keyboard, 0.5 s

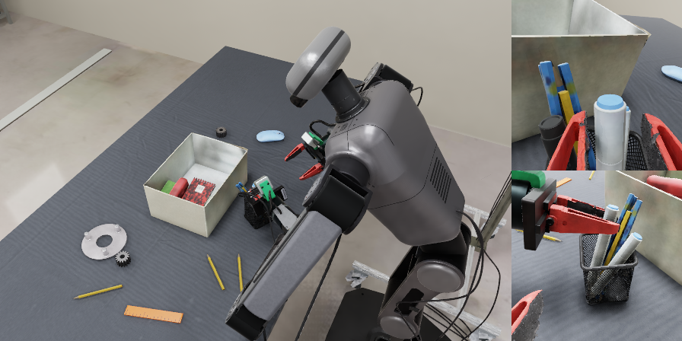R 129 953 1013, -83 37 -42, -46 0 89, 89. L 8 986 948, -44 21 87, 85 -22 48, 28. Camera 1127, 0 69 72, 100 0 0

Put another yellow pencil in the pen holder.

L> d7 r8 s18
